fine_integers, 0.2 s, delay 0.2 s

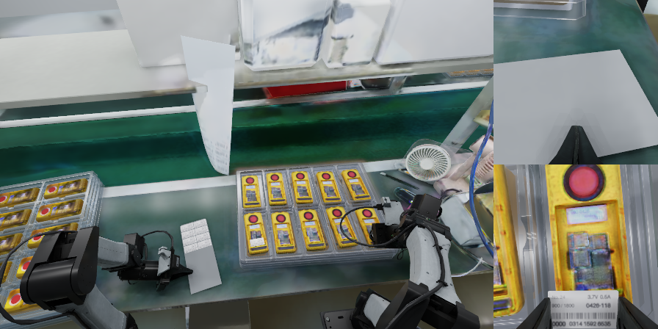R 209 -420 96, 43 -1 -90, -9 -99 -4, 43. L 191 176 14, 2 -89 -45, -100 -4 3, 0. Camera -104 -10 847, 65 -4 -76, -9 -100 -3
20946,-41983,9594,-30463,1571,-6935,4349,19060,17576,1436,15817,-14983,9530,0

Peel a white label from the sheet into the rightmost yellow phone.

22107,-42834,10396,-30519,837,-7300,3880,19093,18232,-172,16328,-15710,9019,0
